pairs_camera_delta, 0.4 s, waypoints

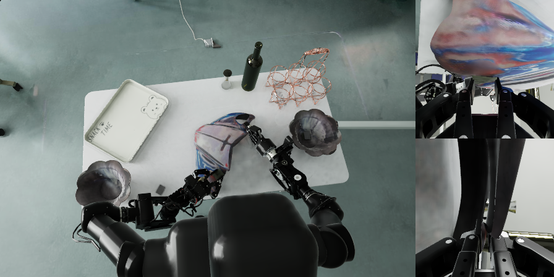R 178 -60 1175, -53 -72 45, -8 -48 -87, 10. L 41 152 1079, 66 -37 65, -64 -73 23, 33. Camera 1166, -1 -31 -95

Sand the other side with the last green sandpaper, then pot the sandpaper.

R: position x=+0 y=+7 z=+7 rotation rx=-1.3 ry=+0.7 rz=-0.6 grip=-10 | L: position x=+7 y=+4 z=-3 rotation rx=-0.1 ry=+0.9 rz=+2.4 grip=-33
